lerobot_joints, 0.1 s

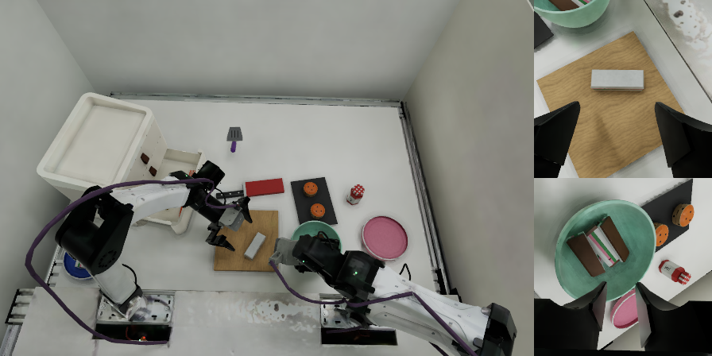R joints 61 46 31 -47 23 -30, 153 -199 118, 55 17 -82, 84 -13 53, 33. L joints -33 102 58 -37 59 80, 197 24 83, -40 -77 -50, -88 47 -1, 90. Camera -89 -42 963, 47 0 -88, 3 -100 2
{"right_j1.pos": 61.1, "right_j2.pos": 45.7, "right_j3.pos": 31.2, "right_j4.pos": -47.3, "right_j5.pos": 22.5, "right_j6.pos": -30.0, "right_grip.pos": 36, "left_j1.pos": -32.9, "left_j2.pos": 102.1, "left_j3.pos": 57.9, "left_j4.pos": -36.9, "left_j5.pos": 58.9, "left_j6.pos": 80.4, "left_grip.pos": 99}

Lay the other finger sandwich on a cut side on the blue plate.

{"right_j1.pos": 61.1, "right_j2.pos": 45.7, "right_j3.pos": 31.2, "right_j4.pos": -47.3, "right_j5.pos": 22.5, "right_j6.pos": -30.0, "right_grip.pos": 37, "left_j1.pos": -34.2, "left_j2.pos": 104.2, "left_j3.pos": 57.7, "left_j4.pos": -33.1, "left_j5.pos": 62.6, "left_j6.pos": 78.7, "left_grip.pos": 100}
